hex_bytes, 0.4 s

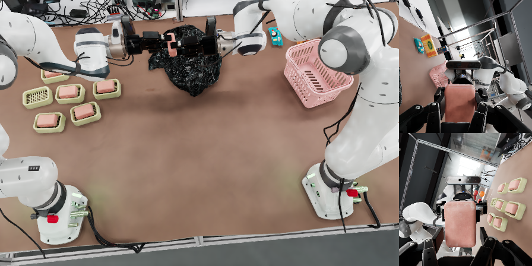R -119 822 774, -99 0 -11, -4 94 35, 68. L -133 810 804, 99 0 12, 4 -94 -34, 54. Camera 1116, -2 90 45, 100 2 0

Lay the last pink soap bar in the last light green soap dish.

80E7EE6058008008004138007E05438527C382CD9B
